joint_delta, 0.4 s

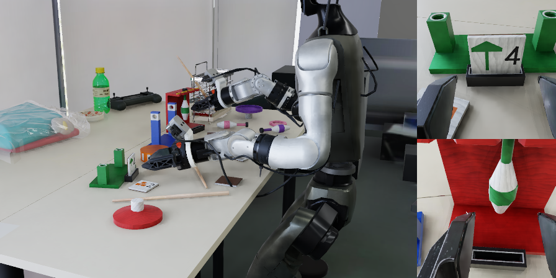R joints -24 -15 -3 -12 24 51 -23, 396 -198 79, 91 -16 -39, -16 -99 3, 44. L joints -2 22 -5 -12 -25 17 24, 344 224 42, 94 23 -25, 23 -97 -2, 57. Camera -159 1178 400, 34 -90 -27, -93 -35 0

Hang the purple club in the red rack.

R469383410382637834548499 L516501498467499508508501
